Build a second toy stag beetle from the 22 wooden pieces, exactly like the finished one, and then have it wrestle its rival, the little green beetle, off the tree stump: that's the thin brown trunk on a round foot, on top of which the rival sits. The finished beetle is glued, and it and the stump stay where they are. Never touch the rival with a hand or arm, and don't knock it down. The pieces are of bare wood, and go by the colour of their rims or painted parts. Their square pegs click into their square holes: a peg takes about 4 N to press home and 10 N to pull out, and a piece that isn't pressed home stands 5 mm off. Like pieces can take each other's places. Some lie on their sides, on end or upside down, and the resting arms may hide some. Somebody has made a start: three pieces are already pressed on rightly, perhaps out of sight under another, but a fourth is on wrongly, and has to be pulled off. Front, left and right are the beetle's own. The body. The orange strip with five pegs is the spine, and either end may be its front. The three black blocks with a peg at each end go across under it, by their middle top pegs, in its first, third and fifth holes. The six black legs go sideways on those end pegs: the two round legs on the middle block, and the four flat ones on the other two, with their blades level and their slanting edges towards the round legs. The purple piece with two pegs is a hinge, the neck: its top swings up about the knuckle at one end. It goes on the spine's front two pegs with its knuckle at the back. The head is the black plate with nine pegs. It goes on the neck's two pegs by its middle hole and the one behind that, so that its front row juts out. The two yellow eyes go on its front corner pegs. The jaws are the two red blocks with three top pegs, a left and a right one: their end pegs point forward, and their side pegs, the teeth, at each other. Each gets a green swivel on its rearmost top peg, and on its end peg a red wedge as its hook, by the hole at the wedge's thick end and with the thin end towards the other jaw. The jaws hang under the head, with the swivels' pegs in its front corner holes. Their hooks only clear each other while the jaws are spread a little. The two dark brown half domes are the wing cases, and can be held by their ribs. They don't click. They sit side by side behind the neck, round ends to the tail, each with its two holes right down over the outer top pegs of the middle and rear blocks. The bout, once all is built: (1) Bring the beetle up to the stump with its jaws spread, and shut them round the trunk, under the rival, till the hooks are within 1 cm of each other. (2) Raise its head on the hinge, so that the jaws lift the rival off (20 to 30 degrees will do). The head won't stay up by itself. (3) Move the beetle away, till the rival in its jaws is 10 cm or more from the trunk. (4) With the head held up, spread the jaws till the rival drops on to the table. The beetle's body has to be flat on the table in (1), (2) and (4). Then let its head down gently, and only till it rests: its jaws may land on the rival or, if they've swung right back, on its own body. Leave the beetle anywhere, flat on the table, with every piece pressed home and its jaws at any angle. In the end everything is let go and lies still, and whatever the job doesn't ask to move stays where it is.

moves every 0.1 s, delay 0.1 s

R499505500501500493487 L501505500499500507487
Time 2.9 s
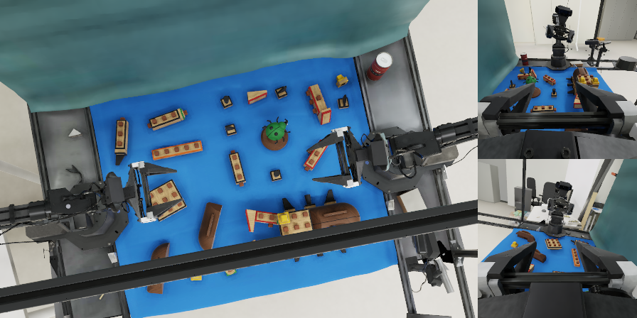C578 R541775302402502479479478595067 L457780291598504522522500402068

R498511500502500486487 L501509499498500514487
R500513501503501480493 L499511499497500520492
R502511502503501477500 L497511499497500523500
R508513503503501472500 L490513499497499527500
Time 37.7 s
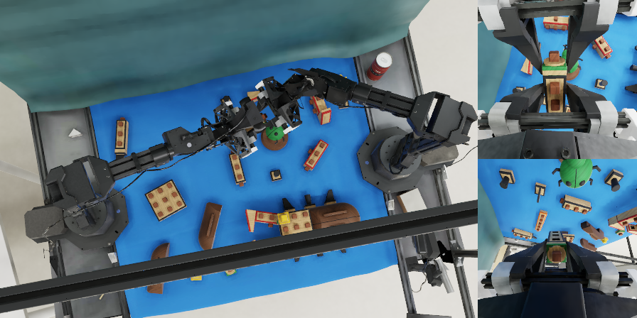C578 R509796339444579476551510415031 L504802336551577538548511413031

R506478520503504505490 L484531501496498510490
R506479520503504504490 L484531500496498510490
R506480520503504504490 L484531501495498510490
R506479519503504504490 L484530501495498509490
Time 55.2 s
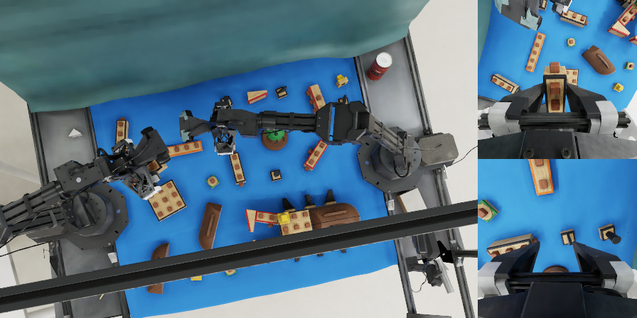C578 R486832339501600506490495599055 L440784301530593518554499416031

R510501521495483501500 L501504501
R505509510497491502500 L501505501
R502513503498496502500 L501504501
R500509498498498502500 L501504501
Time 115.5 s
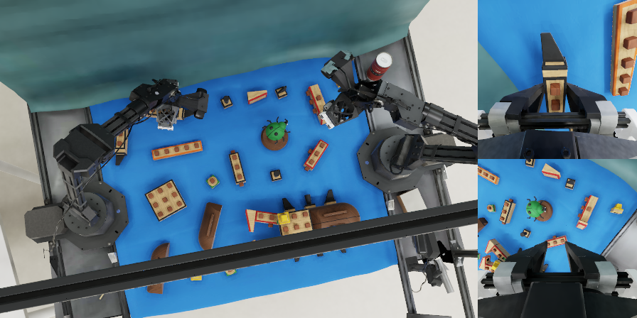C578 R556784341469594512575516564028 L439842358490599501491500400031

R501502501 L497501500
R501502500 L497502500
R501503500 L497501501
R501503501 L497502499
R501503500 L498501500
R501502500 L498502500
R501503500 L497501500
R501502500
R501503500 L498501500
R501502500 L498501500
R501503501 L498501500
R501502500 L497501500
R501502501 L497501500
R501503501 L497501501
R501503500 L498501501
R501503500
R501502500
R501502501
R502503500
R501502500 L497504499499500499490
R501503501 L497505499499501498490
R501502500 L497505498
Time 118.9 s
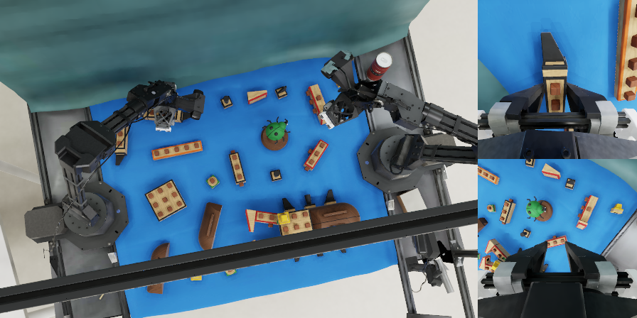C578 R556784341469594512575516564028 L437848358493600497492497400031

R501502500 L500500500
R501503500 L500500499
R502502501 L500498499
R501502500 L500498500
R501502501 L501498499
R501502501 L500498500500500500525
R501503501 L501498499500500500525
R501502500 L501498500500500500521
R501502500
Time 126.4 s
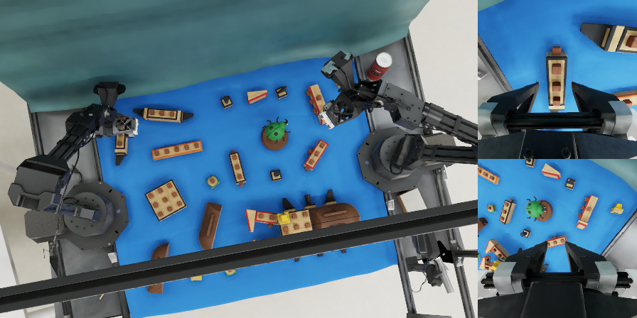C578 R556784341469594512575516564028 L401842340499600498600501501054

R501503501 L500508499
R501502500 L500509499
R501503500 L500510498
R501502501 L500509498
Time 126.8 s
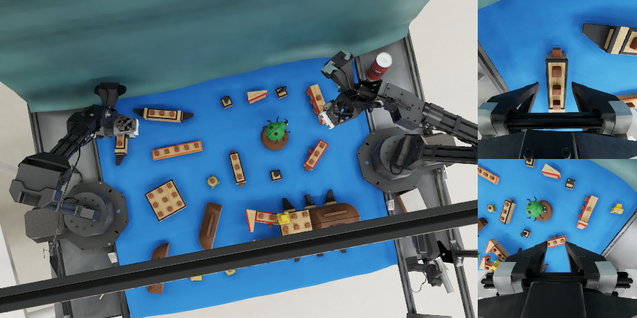C578 R556784341469594512575516564028 L401845340499600498600501501054

R501502501 L501509498
L501509499
R501503501 L500509498
L501508498
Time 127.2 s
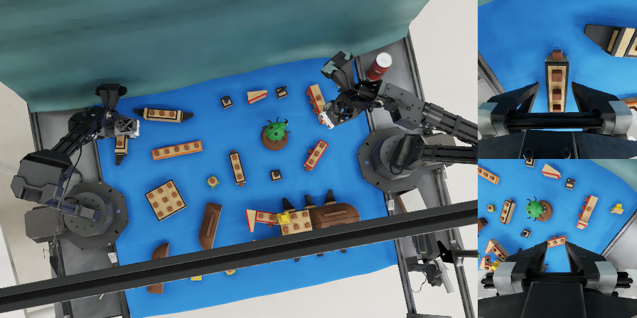C578 R556784341469594512575516564028 L401847340499600498600501502054

R501502501 L501507498
R501502500 L501505499
R501503500 L500504497
R501503500 L501503497
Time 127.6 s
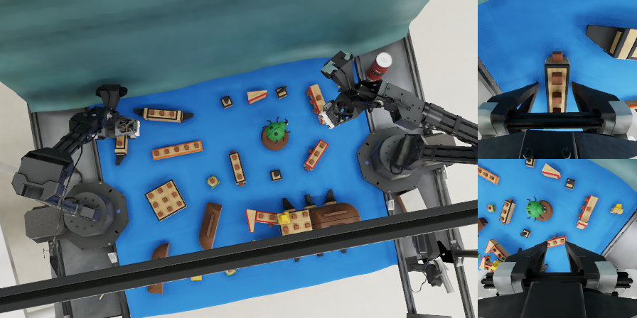C578 R556784341469594513575516564028 L401848340499600498600501502054

R501503500 L501502498
L501502497
R501502500 L501502498
L500502499
R500503500 L501501498
R501503500 L500502498
R501502500 L501502498
R501502500 L501502497
R501502500 L501502499
R500502500 L500502498
R500502500 L500502498
R500502500 L501502497
L501502498
R501502500 L501502498
R501503500 L501502498
R501502500 L501502498
R500502500 L501502498
L501502497
R501502500 L501502498
R501503500
R501503500 L501502498
R501502500 L501501498
R501503500 L501501498500502500460
L501501498500502500460
L501502498500501500460
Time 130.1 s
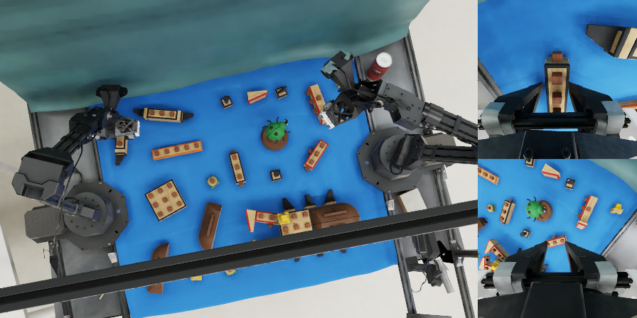C578 R556785341469594513575516564028 L401848340499600498600501501036

R501503500 L501502498500501500470
R501503500 L500502498500501500470
R500502500 L500501500500501500470
hold
R500502500 L500502498
R500502500
L501502499
R500502499
hold
L501502498
L500502498
L500502498
R500502500 L500502498
L500502499
L501501499
L500502498
R492504507503492495500 L500502499
R483507515505485490500 L500502498
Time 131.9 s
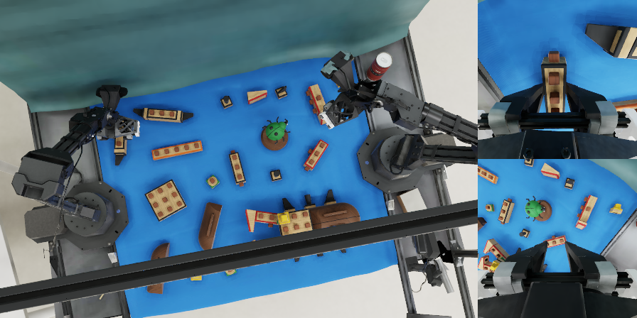C578 R556785342470595513574514566028 L401848340499600498600501501031

R474511525507477486500 L501502498
R468513531507473484500
R464520537506469482500 L500502498
R463526541505467480500 L500502499
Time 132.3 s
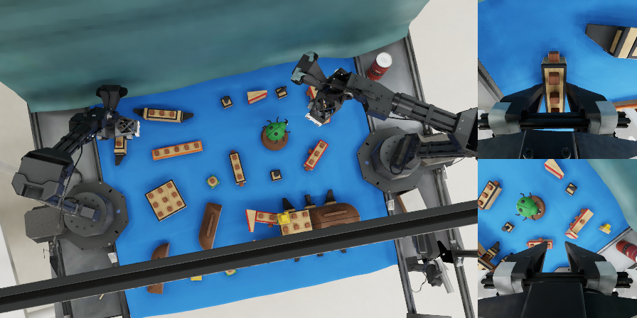C578 R548792349486598513550496586028 L401848340499600498600501501031

R464533543503466480500 L500502498
R465537543501465481500 L500502498
R471542541499467482500 L500501498
R474544540498468483500
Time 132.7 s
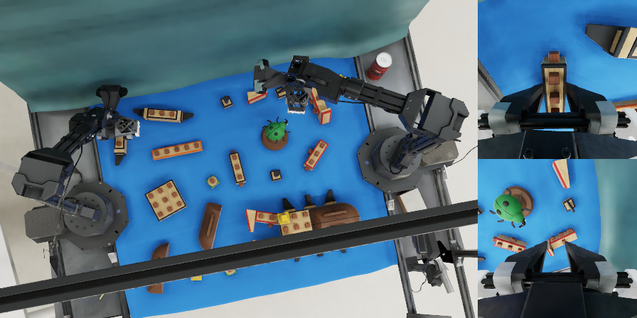C578 R536807363507599513504487599028 L401848340500600498600501501031

R479542535497472485500 L501502499
R484540531496475487500 L500502498
R490533525497482492500
R495529521498488495500
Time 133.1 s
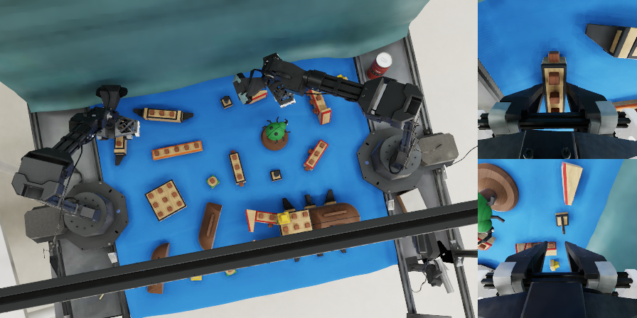C578 R530825373524596512466496594028 L401848340500600498600501501031

R499520514499495499500 L500502499
R502515511 L500502499
R502505507 L501502498
R502499504 L500502498
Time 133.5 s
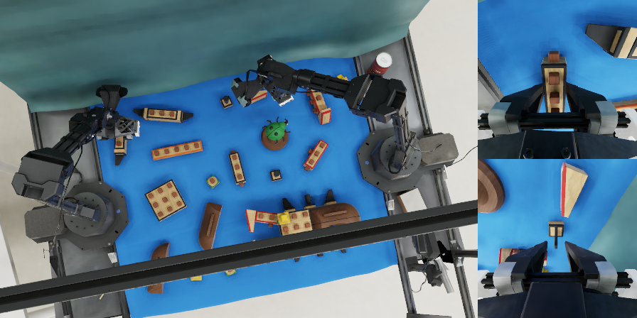C578 R529835377526596512458500591028 L401848340500600498600501501031

R502495503 L500502498
R502494502 L500502498
R503493502 L501502499
R503493502 L500502499
R502493503
R502493503 L500502498
R502493502
R502493502 L500502498
R502493502 L500502498
R502492503
R502492502 L500502498
R501492502 L500502499
R502493502 L500502498
R502492503
R502492502
R501493501 L500502498
R502493502
R501493501 L500502498
R502494502
R500492502
R501492502 L500502498
R501493501 L500502499
R501493501
R503491502501503503500
R506490501500505504500 L501502498
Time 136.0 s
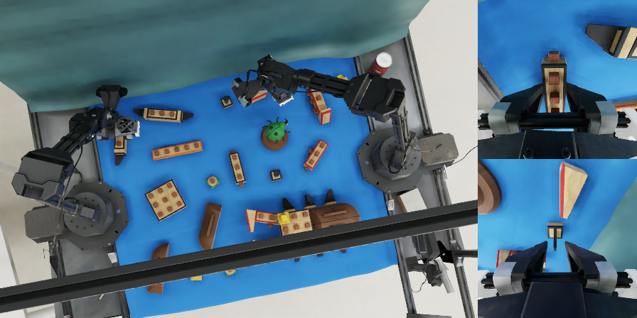C578 R530836378526596512458500591028 L401848340500600498600500501031

R505487501500506505500 L500502498
R503489501501505504500 L500502498
R503494501501503502500
R501496501 L500502498
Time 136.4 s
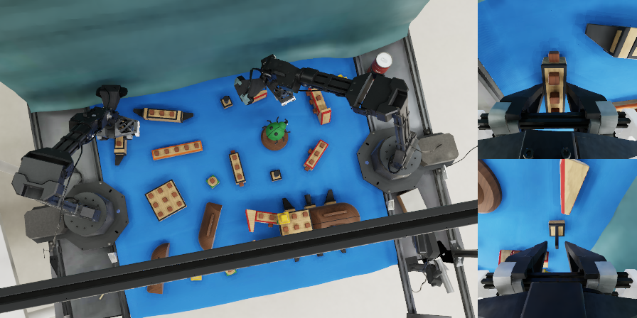C578 R532837378526596510461500592028 L401848340500600498600500501031

R501498501
R502498502500502501500 L500502498
R503501502 L501501499
R503501503501501500500 L500502499
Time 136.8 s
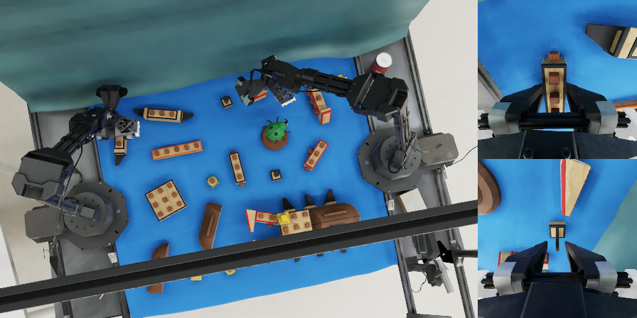C578 R532838378525596510461500592028 L401848340500600498600500501031

R502501502
R502501503 L500502498
R503504502 L500502498
R503502502
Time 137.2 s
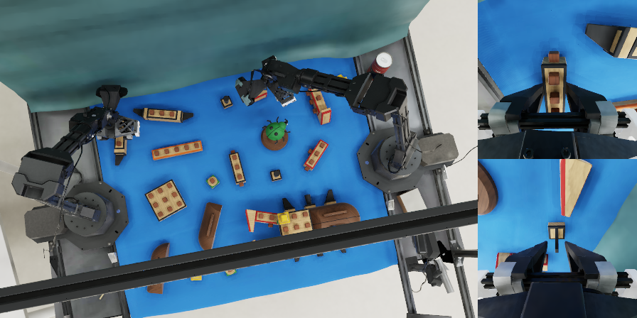C578 R532839378525596511461500592028 L401848340500600498600500501031

R504503503
R504504503 L500502498
R503503503 L501501499
R502501503
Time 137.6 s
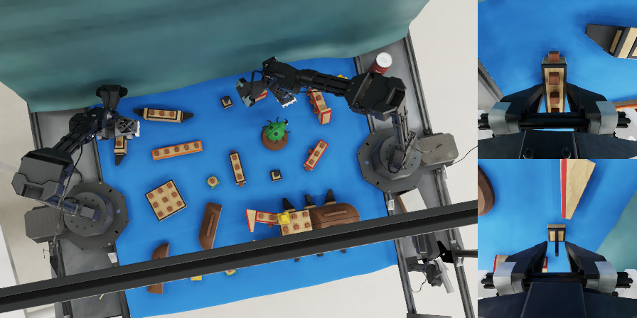C578 R533842378525596511461500592028 L401848340500600498600500501031

R502500502 L500502499
R502499501 L500502498
R503498502
R502497502 L500502498
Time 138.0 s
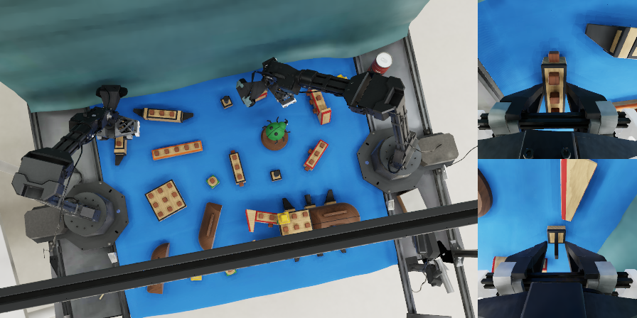C578 R533843378525596511461500592028 L401848340500600498600500501031

R502497502 L501502498
R502497502 L500502499
R502497501
R503496502
R502497502 L500501498
R502497501 L500502498
R502496502
R502496502 L501502499
R501496501 L500502498
R501496501 L500502498
R500496501 L500502499
R501496502 L500502499
R501496501 L500502499
R501495502
R502496502
R501496502 L500502498
R502496502
R501495502
R501496501
R501497501 L500502498
R501497501 L500502498
R501496501
R501498500 L500502498
R500498499500502501500
R500498498
R500499498 L500502499
R500499498 L501501499
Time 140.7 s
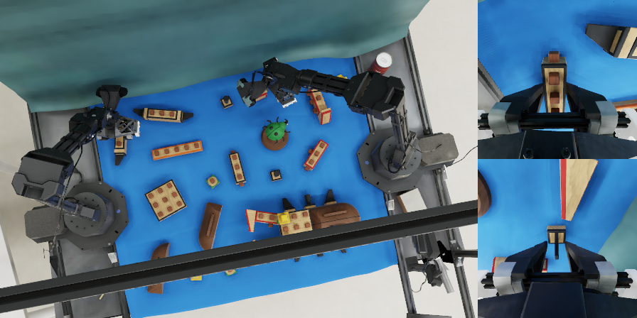C578 R533843378525596511462500592028 L401848340500600498600500501031

R500498499
R500497499
R500498499
R500497499 L500502499
